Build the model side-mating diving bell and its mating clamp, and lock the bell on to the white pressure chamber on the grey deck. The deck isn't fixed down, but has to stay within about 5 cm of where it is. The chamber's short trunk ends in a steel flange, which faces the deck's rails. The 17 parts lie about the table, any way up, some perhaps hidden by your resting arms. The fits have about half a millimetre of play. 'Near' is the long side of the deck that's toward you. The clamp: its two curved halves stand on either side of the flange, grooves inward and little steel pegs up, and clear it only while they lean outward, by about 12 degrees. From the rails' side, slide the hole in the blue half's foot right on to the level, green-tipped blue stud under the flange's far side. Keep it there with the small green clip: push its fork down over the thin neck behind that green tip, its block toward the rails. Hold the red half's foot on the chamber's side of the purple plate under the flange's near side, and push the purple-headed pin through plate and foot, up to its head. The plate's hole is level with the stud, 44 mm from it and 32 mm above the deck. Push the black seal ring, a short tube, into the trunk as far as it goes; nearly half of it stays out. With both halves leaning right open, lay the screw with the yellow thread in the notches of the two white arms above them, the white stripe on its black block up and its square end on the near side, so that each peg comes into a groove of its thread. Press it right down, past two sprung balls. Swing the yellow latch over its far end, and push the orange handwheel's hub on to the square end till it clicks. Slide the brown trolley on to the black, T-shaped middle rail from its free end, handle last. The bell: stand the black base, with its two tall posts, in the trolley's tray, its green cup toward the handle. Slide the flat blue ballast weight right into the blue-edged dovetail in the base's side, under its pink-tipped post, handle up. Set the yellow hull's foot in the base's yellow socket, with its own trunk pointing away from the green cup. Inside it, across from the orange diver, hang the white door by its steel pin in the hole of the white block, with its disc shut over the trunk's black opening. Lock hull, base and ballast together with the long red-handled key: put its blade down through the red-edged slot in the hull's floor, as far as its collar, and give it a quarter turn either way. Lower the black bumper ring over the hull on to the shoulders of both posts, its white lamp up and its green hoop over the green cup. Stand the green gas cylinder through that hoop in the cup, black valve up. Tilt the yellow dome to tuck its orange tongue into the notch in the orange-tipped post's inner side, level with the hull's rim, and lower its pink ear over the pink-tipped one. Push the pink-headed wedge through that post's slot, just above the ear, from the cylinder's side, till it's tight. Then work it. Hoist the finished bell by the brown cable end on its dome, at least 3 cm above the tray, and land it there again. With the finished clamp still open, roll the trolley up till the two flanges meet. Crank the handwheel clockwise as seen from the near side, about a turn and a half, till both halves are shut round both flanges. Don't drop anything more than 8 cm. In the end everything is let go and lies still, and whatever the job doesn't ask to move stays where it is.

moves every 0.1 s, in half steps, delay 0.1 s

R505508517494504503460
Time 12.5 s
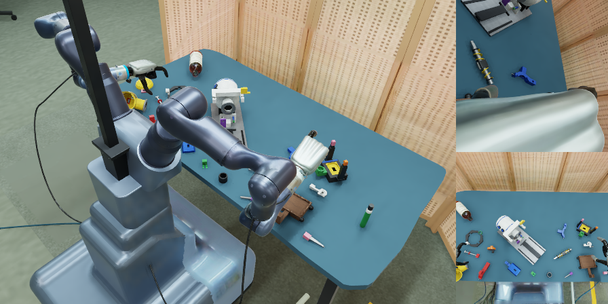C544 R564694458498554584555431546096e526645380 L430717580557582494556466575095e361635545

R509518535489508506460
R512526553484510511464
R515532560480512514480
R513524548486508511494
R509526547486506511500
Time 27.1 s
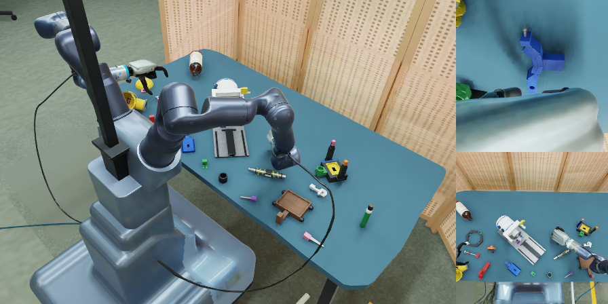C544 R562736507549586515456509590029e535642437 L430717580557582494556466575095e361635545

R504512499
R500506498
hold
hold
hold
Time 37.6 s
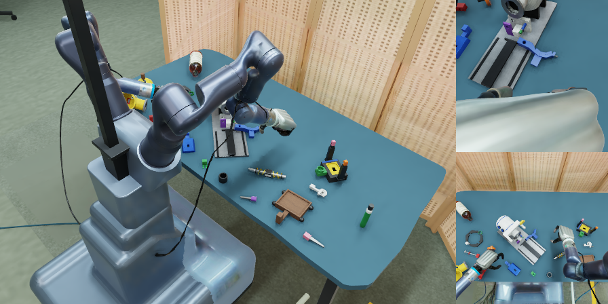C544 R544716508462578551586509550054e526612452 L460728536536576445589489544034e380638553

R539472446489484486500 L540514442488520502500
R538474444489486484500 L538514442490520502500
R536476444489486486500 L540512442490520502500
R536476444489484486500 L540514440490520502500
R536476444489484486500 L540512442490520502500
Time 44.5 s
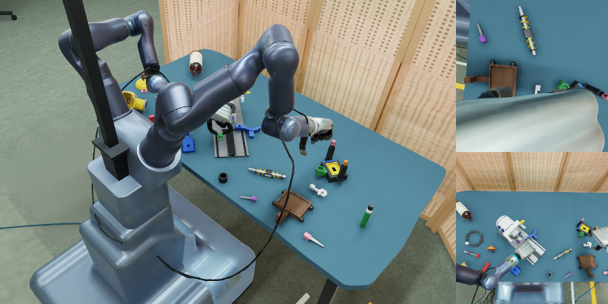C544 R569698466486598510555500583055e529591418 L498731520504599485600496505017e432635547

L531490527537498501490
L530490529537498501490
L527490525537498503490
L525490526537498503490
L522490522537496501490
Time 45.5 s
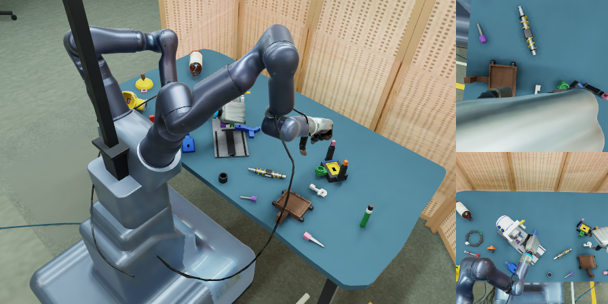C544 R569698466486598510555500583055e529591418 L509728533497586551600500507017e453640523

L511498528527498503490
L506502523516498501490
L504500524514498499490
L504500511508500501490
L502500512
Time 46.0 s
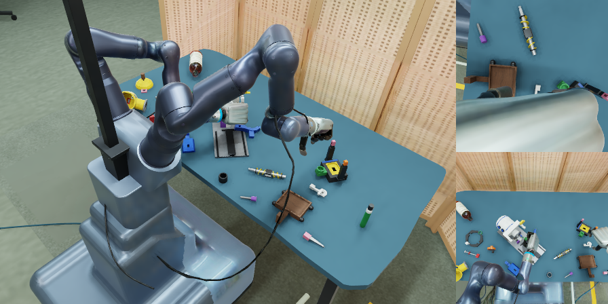C544 R569698466486598510555500583055e529591418 L511728538494577564600501509017e454644517

L503500514
L503500518
L503500516
L503502516
L503500514
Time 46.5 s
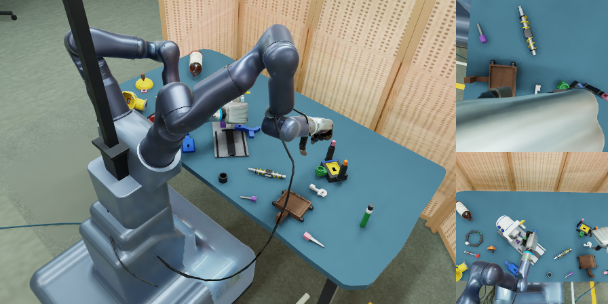C544 R569698466486598510555500583055e529591418 L510730541494576564600501508017e454645518

L502498510
L503496506
L505496503
L504496501
L504496501
L502496502
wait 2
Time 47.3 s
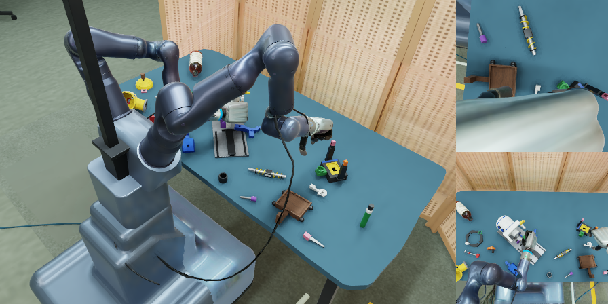C544 R569698466486598510555500583055e529591419 L511730543494576564600501508017e454645518

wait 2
R499500514 L502492477500500500515
R498498531 L504486455500500500515
R496496542 L482486444492504499516
R495496540500500500500 L454486450486508501510
R497498527 L462486470490506502506
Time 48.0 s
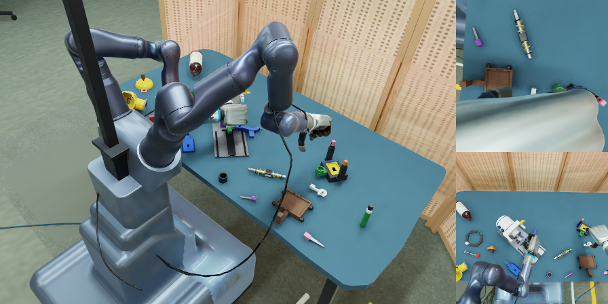C544 R569698471485598509556500583055e528591422 L507727532496579561600501505026e454643519

R498498523 L453492490490506500500
R499500518 L436496498484510501500
R498498521 L426498506482512503500
R499498514 L456498506490506500500
R499498508 L455500508490504502500
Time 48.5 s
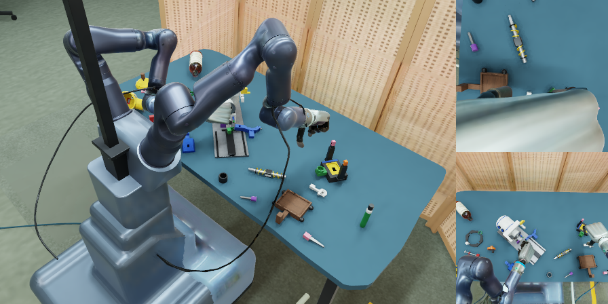C544 R568698476485598509556500583055e528591425 L494725531500586551600502498027e450638528

L438500503482508501500
R499498504 L425500512482508503500
R499498504 L455500508490504502500
L455502508488504502500
L439502509480504502500
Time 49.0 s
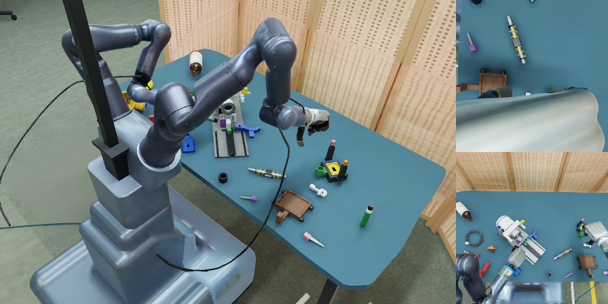C544 R568698476485598509556500583055e528591425 L481725532501592540600502492027e445636536

L424504518478504504500
L453502509489502504500
L453504511489502504500
L441504509480502504500
L422506521479500506500
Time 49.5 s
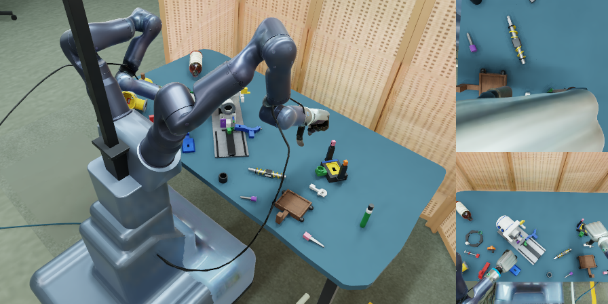C544 R568698476485598510555500583055e528591425 L467726534500597524599502489027e436633545

L451504511487500505500
L453502511491498504500
L440498507484496501500
L423500514484496503500
L453500511492498501500
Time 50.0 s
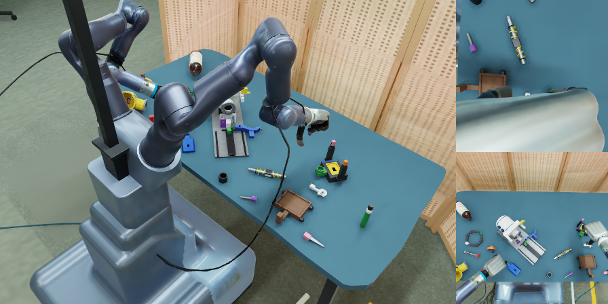C544 R568698476485598510555500583055e528591425 L452726536497600509599503491027e425630552

L454494504494492501500
L441488499492488499500
L424490498492484499500
L455494498496490499500
L456490492500486498500
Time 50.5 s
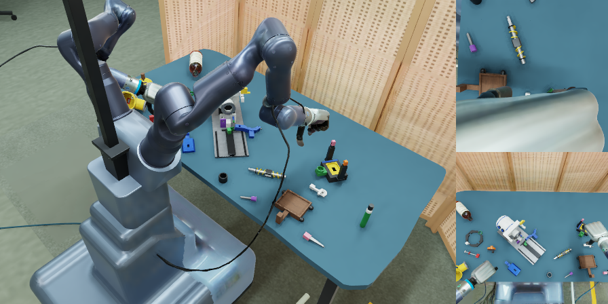C544 R568698476485598510555500583055e528591425 L438724537497600502600503498027e412631555

L443480488501480496500
L428480483497476496500
L457488488500484498500
L459486485502482498500
L450480481503478495500
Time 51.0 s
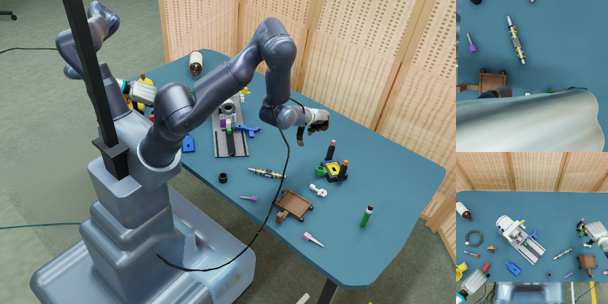C544 R568698476485598510555500583055e528591425 L424719534500600504599500514027e395638556

L443482480501476496500
L467490486499486496500e424502484
L473490489502488498500e428492483
L470488493504488499500
L472490489500488498500
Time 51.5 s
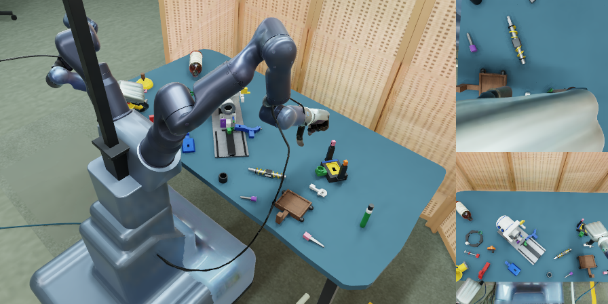C544 R568698476485598510555500583055e528591425 L415716531502600507596497526027e379641552

L476492492502490498500
L483496495502492500500e454490482
L487496494500494500500e456484484
L487494496502496500500
L487496494502496498500
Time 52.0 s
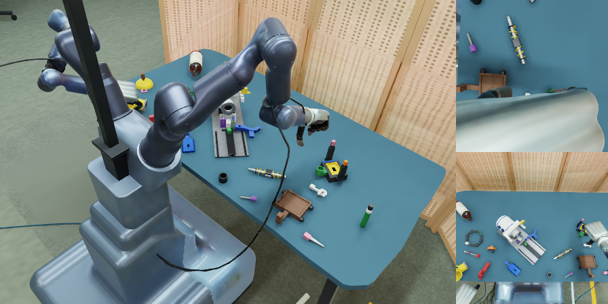C544 R568698476485598510555500583055e528591425 L410714529502600508594495534027e368641548

L487496496502494498500
L487496494500494500500
L491498496e473488487
L495500497e480488490
hold
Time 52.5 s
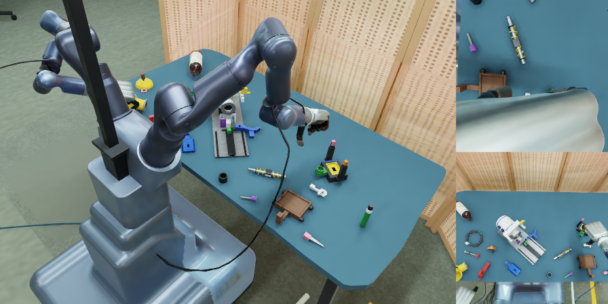C544 R568698476485598510555500583055e528591425 L408713529503600508593494537027e364640545

hold
hold
L510512512
L523522526
L534530539
L539536544502502500500
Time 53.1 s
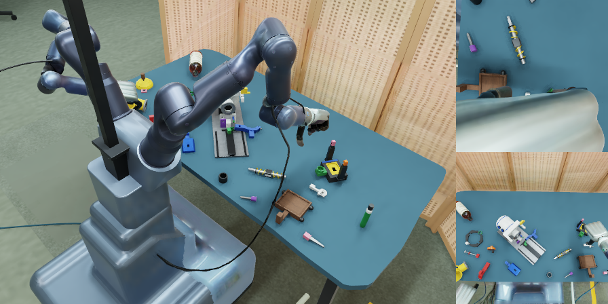C544 R568698476485598510555500583055e528591425 L411716532503600508593494537027e367640547

L534530539
L533530537
L538536542500504500500
L536534540
L531532537
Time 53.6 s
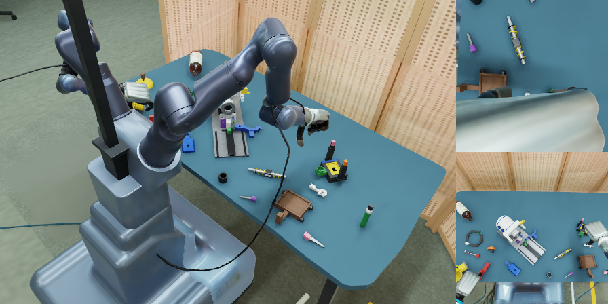C544 R568698476485598510555500583055e528591425 L421725544504600509593493536027e378640552

L528530531
L523524524
L510526512
L503528506
L500526502
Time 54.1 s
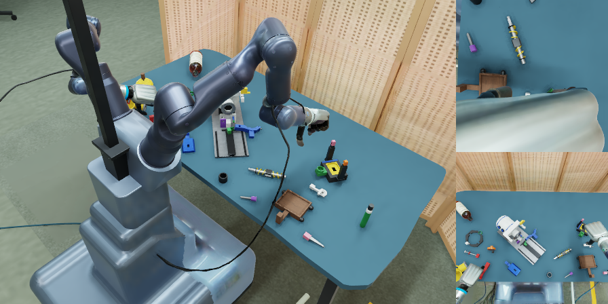C544 R568698476485598510555500583055e528591425 L425731549504600509593493535027e382641553

L500514500
L500510498
L500510500
L500512500
L500514500
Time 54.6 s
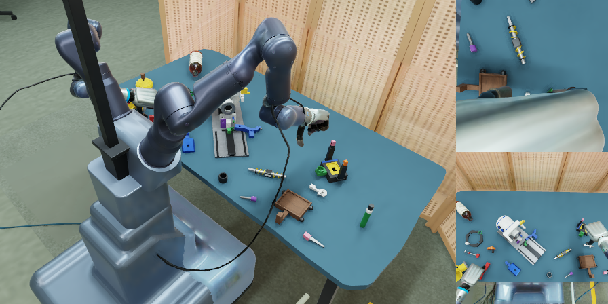C544 R568698476485598510555500583056e528591425 L425735549504600509593493535027e383644553

L500514500
L498512500
L498512500e491508496
L500512500
L500506498500500500471
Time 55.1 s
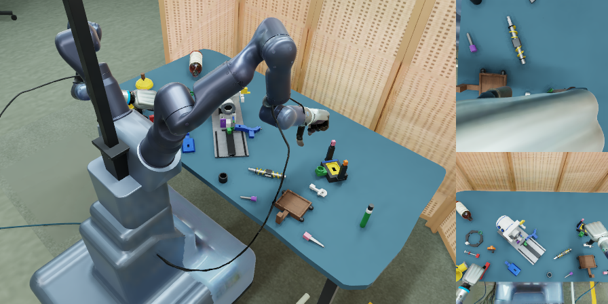C544 R568698476485598510555500583056e528591425 L425737550503600509593494535027e382645552

L500502498500500500471
L500502498500500500485
L500502500500502500485
L500500500500500500485
hold
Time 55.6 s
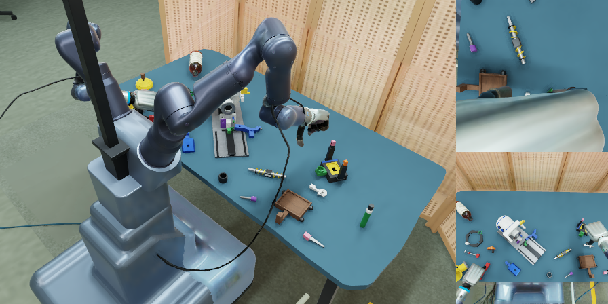C544 R568698476485598510555500583056e528591425 L425738550504600509593493535019e382646552

hold
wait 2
L500478500
L500456500
L503460507489492496490
L506476511477484494490
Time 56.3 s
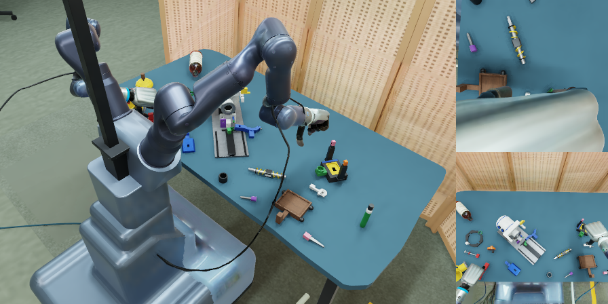C544 R568698476485598510555500583056e528591425 L425732549505600504592494538019e382640553

L506488513473480495490
L506492513473480495490
L505496513473480495490
L505496515473480495490
L506496513473480495490
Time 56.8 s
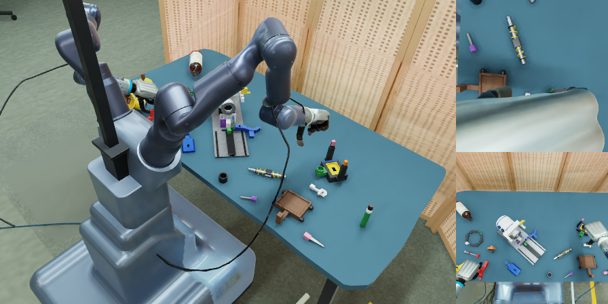C544 R568698476485598510555500583056e528591425 L427731551512597478583502556019e384630556

L507496515473482495490
L505496515471482495490
L505498515473480497490
L505498513473480497490
L506496509473480495490
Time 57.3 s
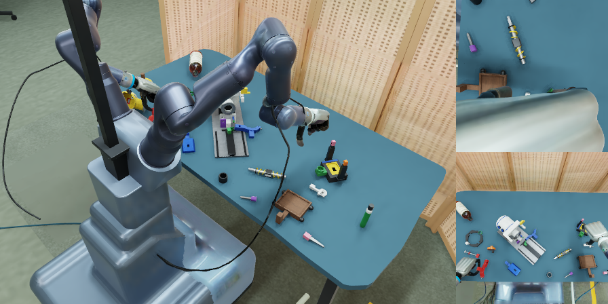C544 R568698476485598510555500583056e528591425 L428730554522588457572515568019e386622556

L506496509475482495490
L507496507473482495490
L507496507473482497490
L509496504475480497490
L510494500473480495490
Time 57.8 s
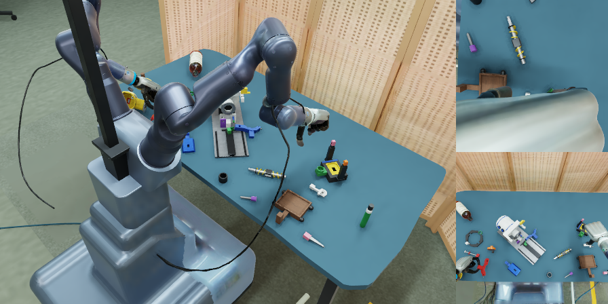C544 R568698476485598510555500583056e528591425 L430729555539571441557533576019e387616556

L508494499473480495490
L508494499475480497490
L509494494473480495490
L511492494475480495490
L509492492475480497490
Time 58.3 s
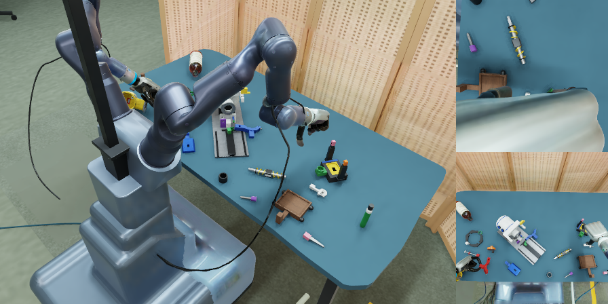C544 R568698476485598510555500583056e528591425 L433728553554553434544549575019e387615556

L510492488473478495490
L510492488475480497490
L512492486475478497490
L515490483473478495490
L519490480473478495490
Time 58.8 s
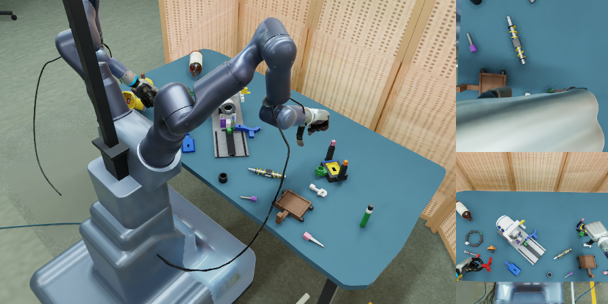C544 R568698476485598510555500583056e528591425 L437725550572531438529568568019e386614556

L519494482475478497490
L527494483473478497490
L529496482471478497490
L536496483473480495490
L536498485473478495490
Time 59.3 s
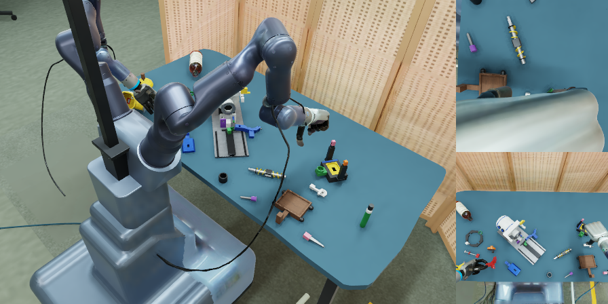C544 R568698476485598510555500583056e528591425 L444724546586513450518583553019e387616556

L542500486473478497490
L544502486473480497490
L551504489473478497490
L555506490475478497490
L561506491473478495490
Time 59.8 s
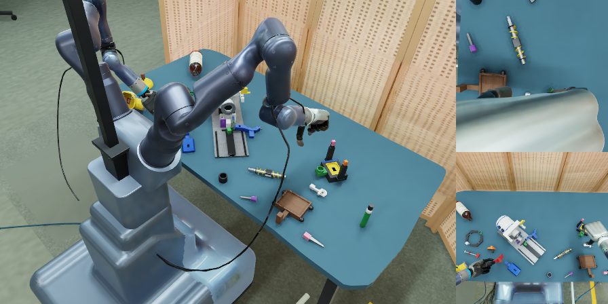C544 R568698476485598510555500583056e528591425 L454724543594501467511593536019e390620557

L562508493473478495490e513530502
L563510490473480497490
L566510494471478497490
L564510496475480497490
L556508496479482496490
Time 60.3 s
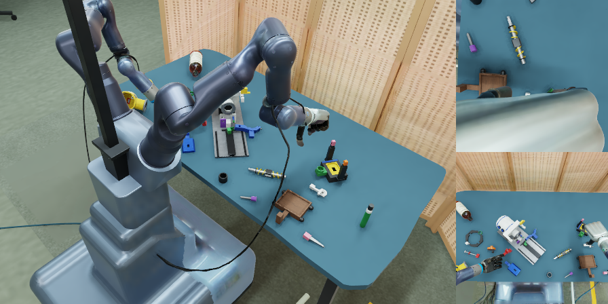C544 R568698476485598510555500583056e528591425 L472727542599492491509599510019e395628557

L538506497485488497490
L526508509492494499490
L518510519494496499490
L513510518496498499490e504514497
L510508508
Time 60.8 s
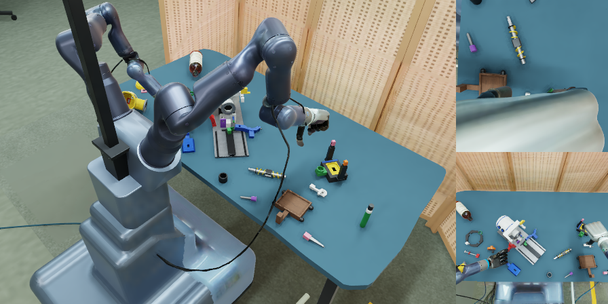C544 R568698476485598510555500583056e528591425 L479729545600490502510600501019e397633557

L508504509
L504504511
L502504510
L501504508
L502502510
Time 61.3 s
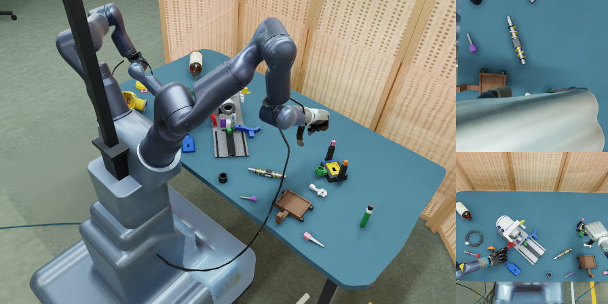C544 R568698476485598510555500583056e528591425 L480730548600490502510600501019e401633557

L504502509
L503500504
hold
hold
hold
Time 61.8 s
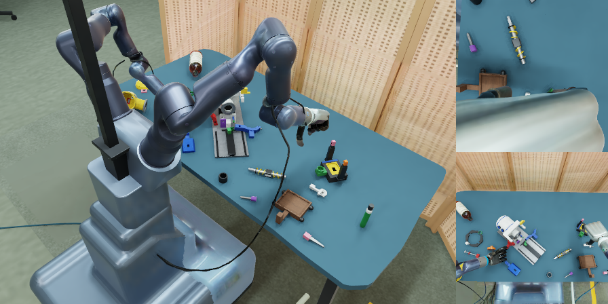C544 R568698476485598510555500583056e528592425 L480731549600490501510600501019e402633557

R486518490503498507473
R472536481506492513473
R464550470507488517490
R460552471509488517500
R460554469507488517500
